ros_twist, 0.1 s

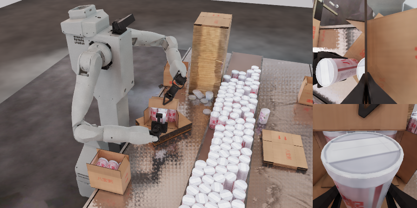R 397 -61 146, -14 96 -24, 99 14 0, 63. L 378 56 228, -43 -45 -78, -15 89 -43, 3. Camera 889 -1514 1353, -28 78 -56, 94 34 0

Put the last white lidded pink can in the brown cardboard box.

right_twist: {linear: {x: -0.023, y: 0.112, z: -0.045}, angular: {x: 0.00, y: 0.00, z: 0.00}}
right_gripper: {position: 0.048}
left_twist: {linear: {x: 0.000, y: 0.000, z: 0.000}, angular: {x: 0.00, y: 0.00, z: 0.00}}
left_gripper: {position: 0.000}
